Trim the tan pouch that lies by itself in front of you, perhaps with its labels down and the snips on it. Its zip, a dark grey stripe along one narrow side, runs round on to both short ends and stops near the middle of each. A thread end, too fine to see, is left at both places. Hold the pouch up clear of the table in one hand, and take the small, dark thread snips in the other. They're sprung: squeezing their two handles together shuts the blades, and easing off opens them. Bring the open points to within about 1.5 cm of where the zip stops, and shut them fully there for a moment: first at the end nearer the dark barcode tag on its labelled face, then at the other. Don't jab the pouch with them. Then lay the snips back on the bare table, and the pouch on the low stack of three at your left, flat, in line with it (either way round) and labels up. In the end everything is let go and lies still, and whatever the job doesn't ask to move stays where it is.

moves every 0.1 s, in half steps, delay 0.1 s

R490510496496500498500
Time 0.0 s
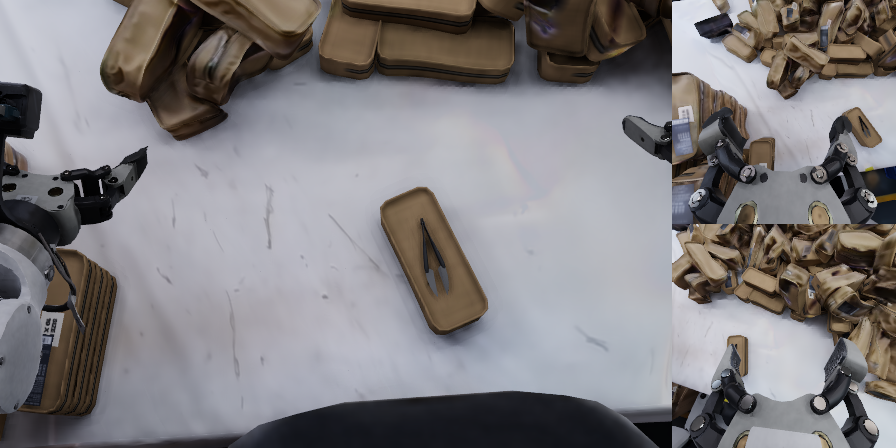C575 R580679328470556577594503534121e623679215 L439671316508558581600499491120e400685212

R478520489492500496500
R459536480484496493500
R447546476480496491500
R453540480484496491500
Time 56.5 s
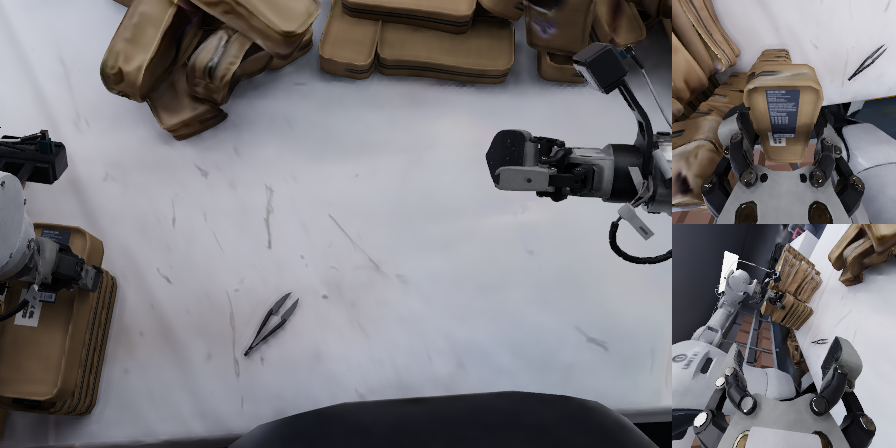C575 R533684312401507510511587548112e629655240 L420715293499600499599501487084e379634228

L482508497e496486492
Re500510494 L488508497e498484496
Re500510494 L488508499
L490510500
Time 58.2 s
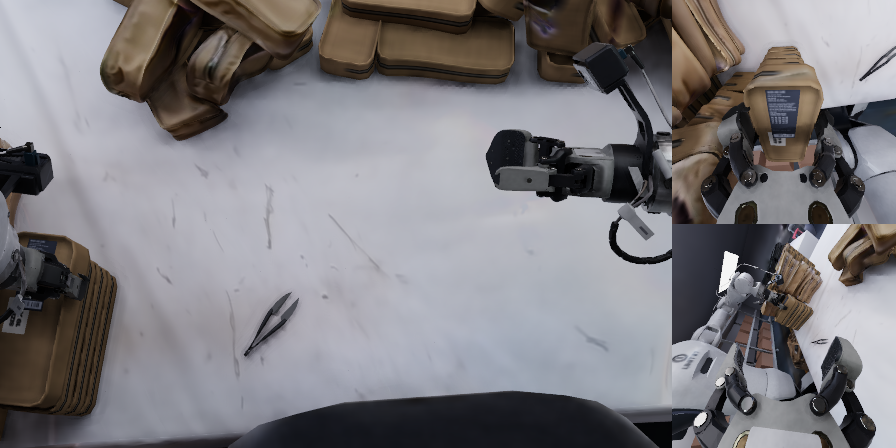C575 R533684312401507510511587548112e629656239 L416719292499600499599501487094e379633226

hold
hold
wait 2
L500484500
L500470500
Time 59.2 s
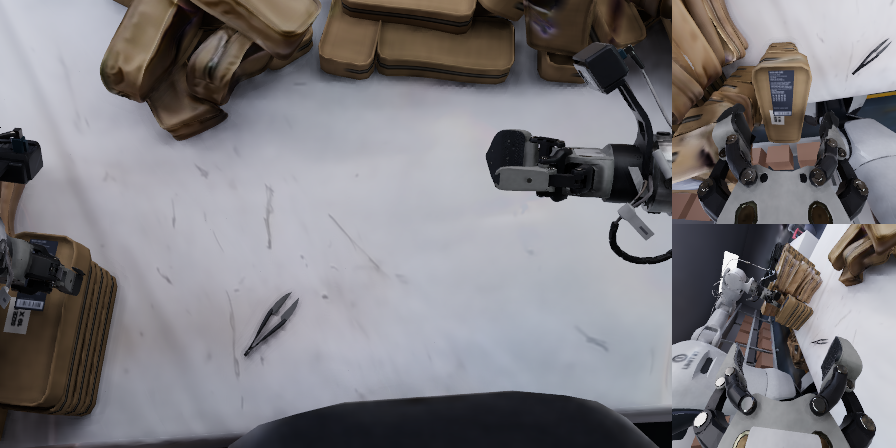C575 R533684312401507510511587548112e629656239 L418705291499600499599501488095e378629225

L536442506
L530462507e507470512
L516482501e504476506
L504490502
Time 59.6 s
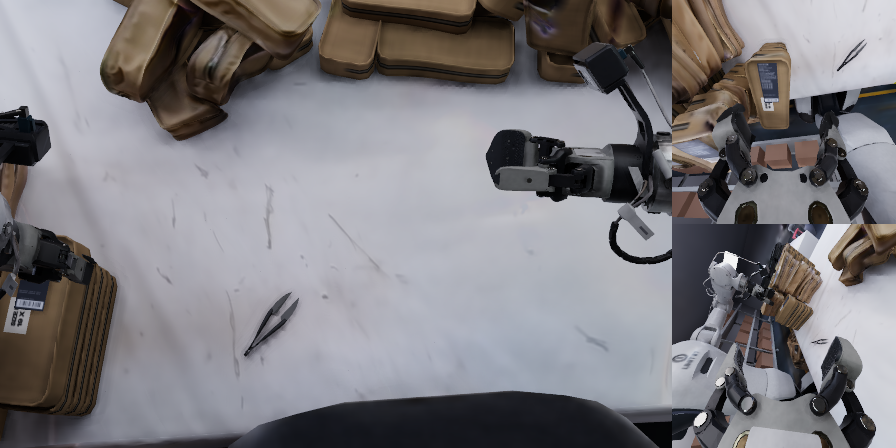C575 R533684312401507510511587548112e629656239 L424697292499600499599501487095e379626227

hold
hold
hold
hold
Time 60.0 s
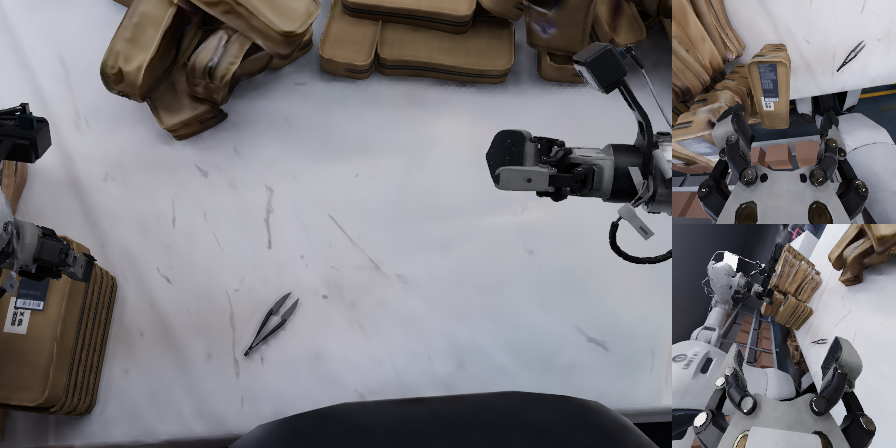C575 R533684312401507510511587548112e629656239 L424697292499600500599501487095e379625227

hold
hold
hold
hold
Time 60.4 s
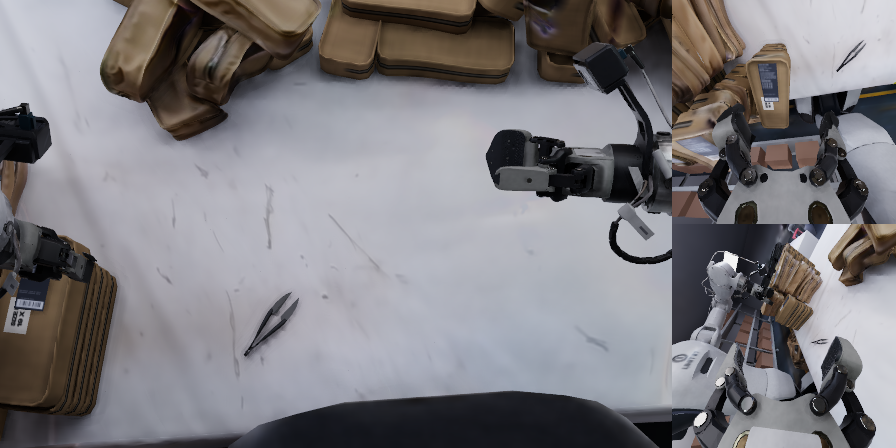C575 R533684312401507510511587548112e629656239 L424697292499600500599501487095e379625227

hold
hold
hold
hold
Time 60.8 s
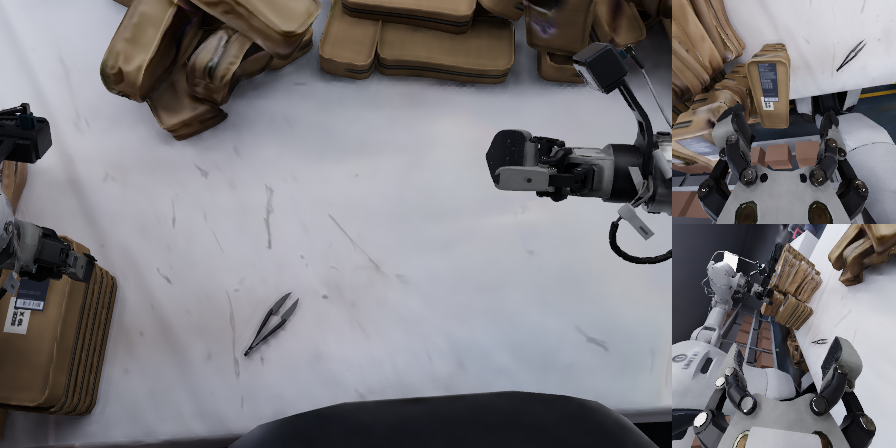C575 R533684312401507510511587548112e629656239 L424696292499600499599501487095e379625227

hold
hold
hold
hold
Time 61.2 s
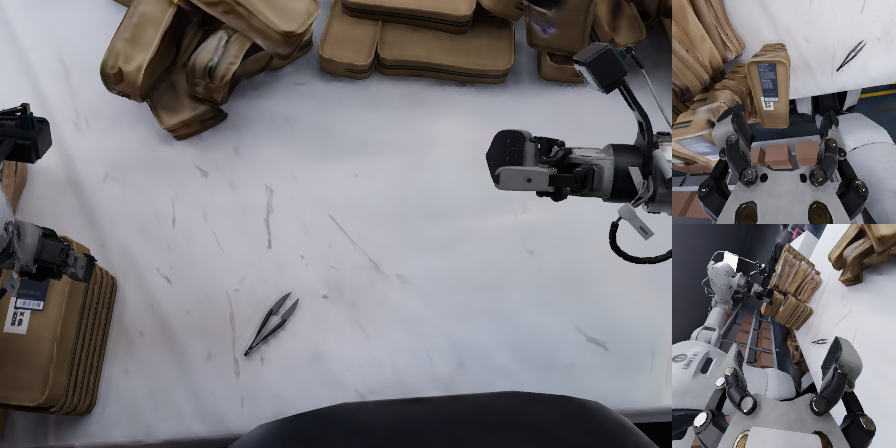C575 R533684312401507510511587548112e629656239 L424696292499600499599501487095e379625227

done
